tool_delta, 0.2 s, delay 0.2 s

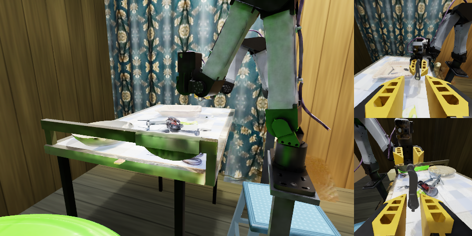R 106 94 833, -44 4 -90, -89 7 44, 20. L 69 40 752, 24 0 97, 97 -6 -24, 34. Camera 227, 0 24 97, 100 0 0

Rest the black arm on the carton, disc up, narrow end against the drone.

R516495499504504494480 L487506501498499496499
